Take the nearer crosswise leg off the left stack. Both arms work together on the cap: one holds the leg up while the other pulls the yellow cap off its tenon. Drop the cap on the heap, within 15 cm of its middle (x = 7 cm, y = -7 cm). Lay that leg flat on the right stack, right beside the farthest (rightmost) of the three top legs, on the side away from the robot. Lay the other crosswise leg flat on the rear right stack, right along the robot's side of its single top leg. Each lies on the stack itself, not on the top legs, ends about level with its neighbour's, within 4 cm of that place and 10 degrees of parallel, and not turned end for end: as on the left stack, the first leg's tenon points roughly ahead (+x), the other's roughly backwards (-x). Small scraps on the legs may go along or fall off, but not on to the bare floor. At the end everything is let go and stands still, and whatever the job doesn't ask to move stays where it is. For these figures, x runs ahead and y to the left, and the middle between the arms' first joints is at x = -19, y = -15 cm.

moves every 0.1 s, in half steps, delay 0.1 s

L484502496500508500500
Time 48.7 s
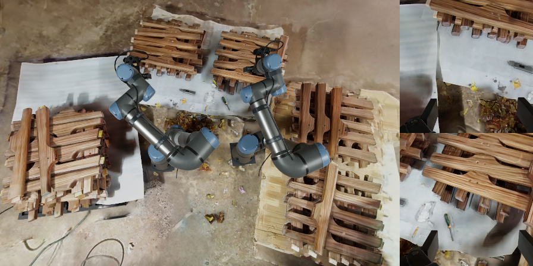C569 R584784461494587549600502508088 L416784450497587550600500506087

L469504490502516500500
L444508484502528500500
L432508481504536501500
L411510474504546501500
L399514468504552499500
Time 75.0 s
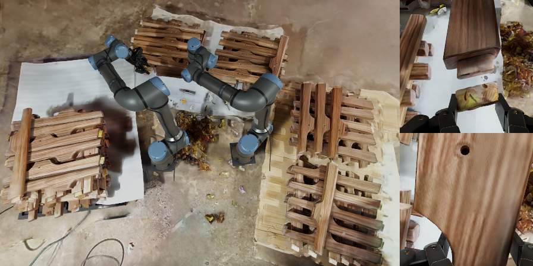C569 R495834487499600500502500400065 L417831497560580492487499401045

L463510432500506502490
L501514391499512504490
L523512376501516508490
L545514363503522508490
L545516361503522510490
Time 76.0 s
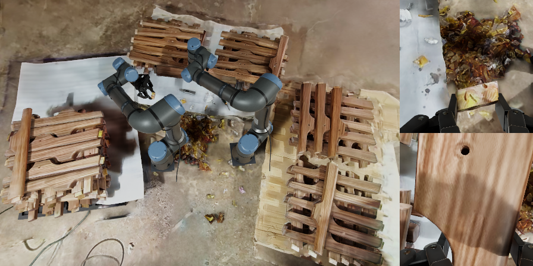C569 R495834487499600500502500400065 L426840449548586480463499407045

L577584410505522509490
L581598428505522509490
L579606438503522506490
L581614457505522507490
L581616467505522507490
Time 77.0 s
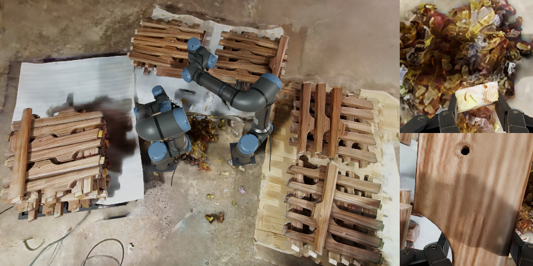C569 R495834487499600500502500400065 L462888426528592475434500425045

L576614478505522507490
L565600481505518505490
L559588484503516505490
L542566488504512503490
L536554489502510502490
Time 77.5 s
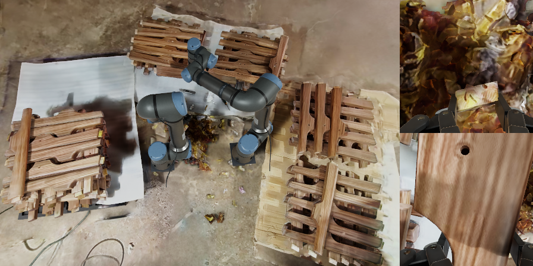C569 R495834487499600500502500400065 L477910422521595475424500435045

L517528492
L509512495
hold
hold
L498500500500500500540
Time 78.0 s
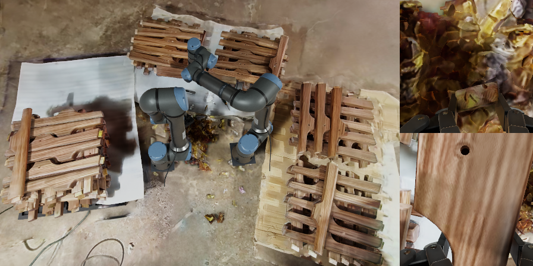C569 R495834487499600500502500400065 L481915421520595475422500437045

L498502500500500500540
L500502500500500500540
L500502502500500500536
L500500500500500500523
L500500500500500500510
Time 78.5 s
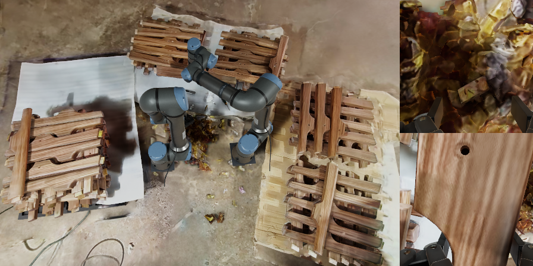C569 R495834487499600500502500400065 L481916421520595475422500437082

hold
hold
hold
R514500502500504500490 L492484503
R530500504 L483468508
R552498507500510500490 L470440516
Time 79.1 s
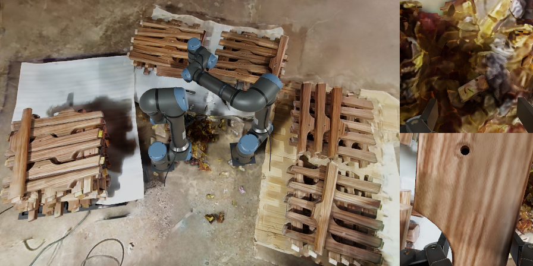C569 R495834487499600500502500400065 L481915421520595475422500437087

R563496511500510502490 L463424519
R581496513500514500490 L450400525
R595496515500516500490 L444388527500496500500
R613494516502520500490 L435376531498484498500
R627494517502522500490 L433372531496474497500
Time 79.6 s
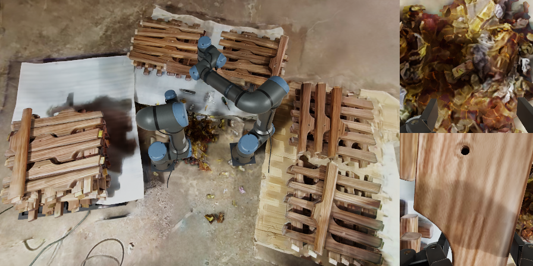C569 R513834490499600500491500400065 L470894425520595475423500436087

R639494517502524500490 L425372532497466495500
R645494518500524500490 L419376531497464495500
R650496512500524500490 L409384530497462495500
R648496510500524500490 L405388531497462495500
R649498504500524498490 L397396528497462495500
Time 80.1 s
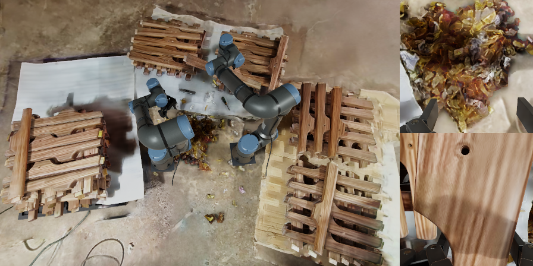C569 R544833493499600500473500404065 L452867432529593479442499418087

R651498505500526500490 L391402527497462494500
R651500501500524500490 L383410526497464494500
R652500499500526500490 L379414528499464494500
R648500494502524498490 L377418528499464494500
R649500490500526498490 L377420526499462494500
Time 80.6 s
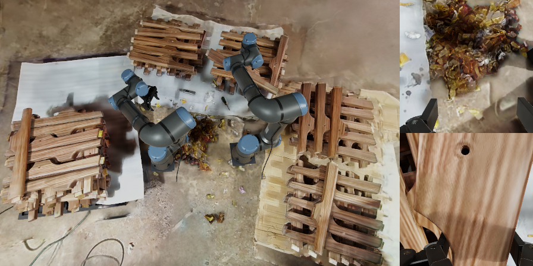C569 R578833494500600500455500411065 L427846438539591487468500405087

R649500486500524500490 L376420523499462494500
R649500486500524500490 L374422521499462494500
R648502482500524500490 L373424517499462494500
R646504482502526498490 L369426514499462494500
R647504476500526498490 L368430506499462494500
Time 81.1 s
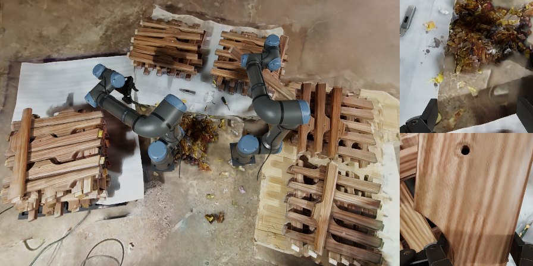C569 R608834491501600500440501420065 L402829443545589497494500400087

R647506474500524498490 L367432500501464492500
R648506468500524500490 L364436489501462492500
R646508466500524500490 L363440485501462492500
R642506463500526500490 L362448475501462494500
R643508461500524498490 L363452469501464494500
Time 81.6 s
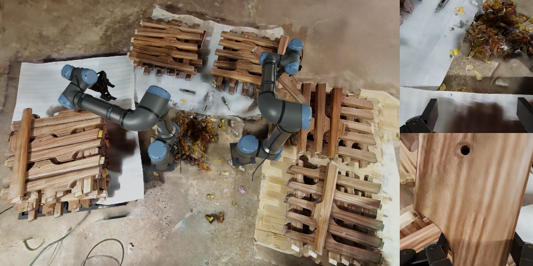C569 R644835483501600500424501435065 L369813442548587513526499404087

R642508453500526498490 L363458457503464494500
R642510451500524498490 L363462453503462494500
R640510449500526500490 L365472441503462494500
R639512446500524500490 L368478435503462492500
R637512440500526500490 L369486424505462493500
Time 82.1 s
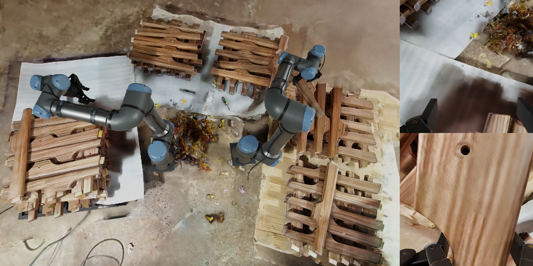C569 R676837473502600500413502451065 L339804432546584528553499415087

R636512438500524500490 L374490418505462495500
R634512434500524500490 L379498409505462495500
R633514431500524498490 L382502405505464495500
R629514427500526498490 L387508400505464495500
R627514425500526498490 L391512398505464497500
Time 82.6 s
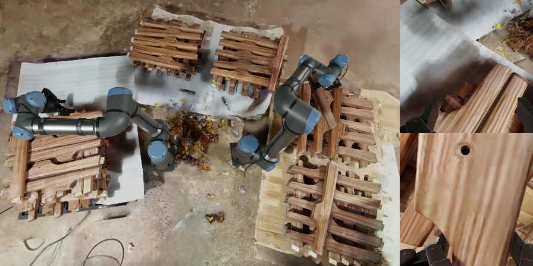C569 R706840458503600499405502468065 L311802412539581544575499434087

R628514421500526500490 L393516395505462497500
R624518420500524500490 L394518393505462497500
R623518416500524500490 L394518393506462497500
R621518414500524500490 L394518391506462497500
R615518413498524500490 L396520391506462497500
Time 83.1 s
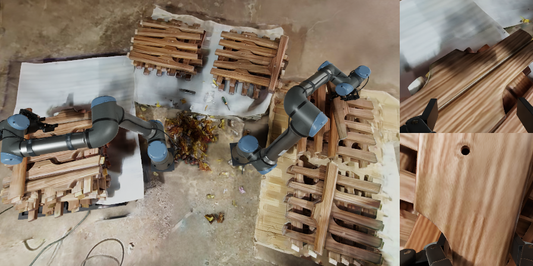C569 R734844440503600499401503487065 L287806389527578557591499458087

R613518415498524500490 L396520389506462497500
R600516421498522500490 L398522389506462497500
R589514425500520500490 L398522389506464499500
R571512437500516500490 L402522392506464499500
R562512444500514500490 L404520394506466501500
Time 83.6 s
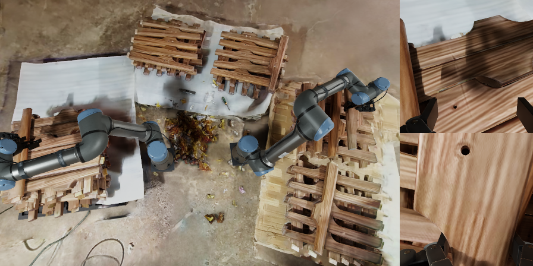C569 R755847424503600497400503503065 L267809367512575565599499483087

R548510458500510500490 L416518406506468499500
R539508463500510500490 L427518417504474501500
R523504479 L446514438504480499500
R512502489 L456512450504484501500
L476508472502490500500
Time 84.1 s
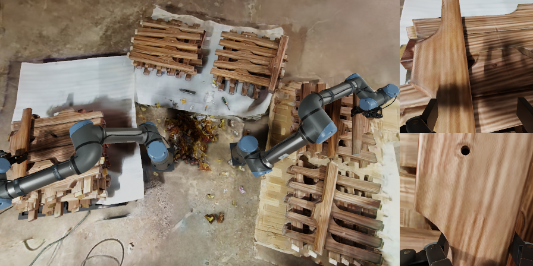C569 R766849414503600497401503511065 L248813346496572569600499507087

L490506486
hold
hold
hold
hold
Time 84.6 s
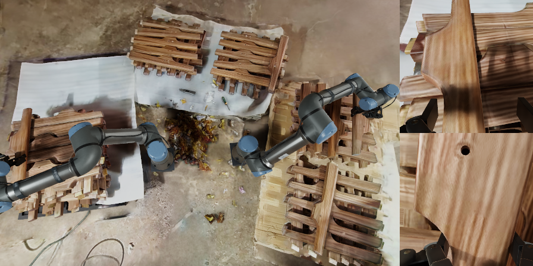C569 R766849414503600497401503511065 L246814343493572569599499510087

R502516498 L488506496
R505534497 L479516493
R507554495 L475532493
R505564497 L480546495
R502566498 L490552499
R500562498 L496552499
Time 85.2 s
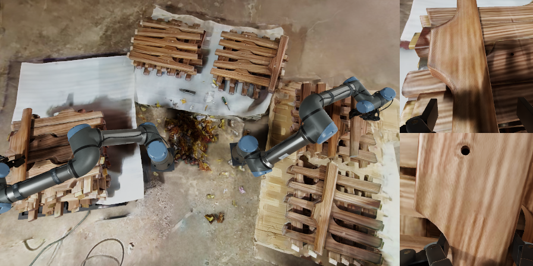C569 R767858413503600497401503512065 L242819342493572569599500510087

R500552498 L500546500
R500544498 L498532500
R500534500 L500526500
R498526500 L500520500
R498514500 L500512500
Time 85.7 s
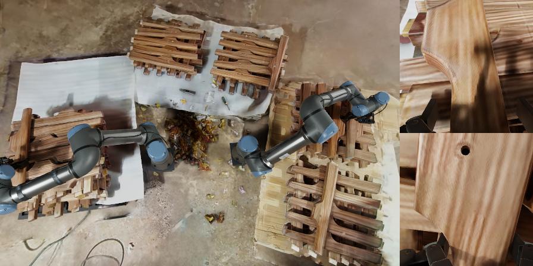C569 R767868413503600497401503512065 L242828342493572569599499510087

R498506500 L500504500
hold
hold
hold
hold
R500502500500498500523 L498500500500502500460
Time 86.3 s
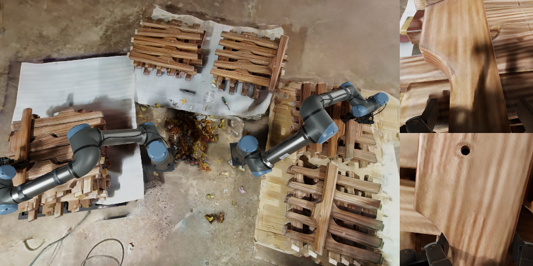C569 R767869413503600497401503512065 L242829342493572569599499510087

R500500500500498500523 L498502500500502500460
R500500500500500500523 L498502500500502500460
R500500500500500500518 L500506500500500498460
R500500500500500500506 L500506500500500498460
L500506500500500498460
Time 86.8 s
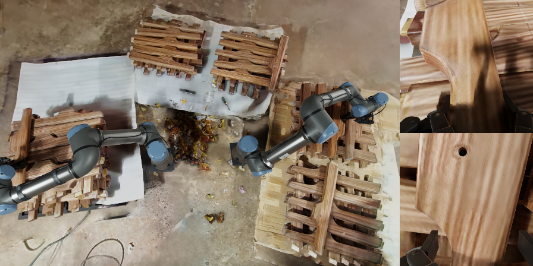C569 R767869413503600497401503511087 L242828342494572569600499510058

R500486500 L500506500500500500460
R500470500 L500506500
R500444500 L506494503
R500428500 L510484503
R491410505 L519466507
